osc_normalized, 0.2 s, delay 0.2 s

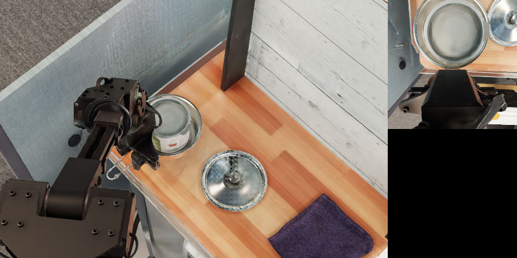R 189 186 70, 1 0 -100, 10 -99 0, 20. Camera 17 -147 852, 30 35 -89, 76 -65 0

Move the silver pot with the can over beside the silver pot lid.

[0.080, -0.087, -0.006, -0.008, 0.013, 0.215, 0.65]
